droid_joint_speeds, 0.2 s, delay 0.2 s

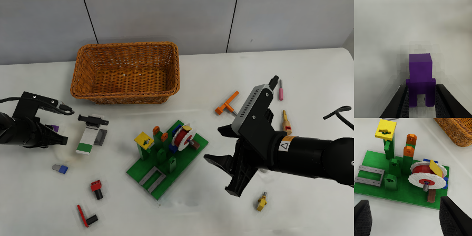R joints 34 61 -31 50 22 -68, 223 -82 207, 47 63 -62, 84 -54 8, 55. L joints 9 106 -47 -32 16 54, 366 319 36, 39 -10 -92, -29 -96 -2, 21. Camera -1 15 684, 52 -4 -85, -9 -100 0

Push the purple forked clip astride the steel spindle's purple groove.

[-0.06, 0.48, -0.47, -0.01, 0.48, -0.59, 0.60, -0.22, -0.39, 0.38, 0.59, -0.53, -0.34, 1.00]
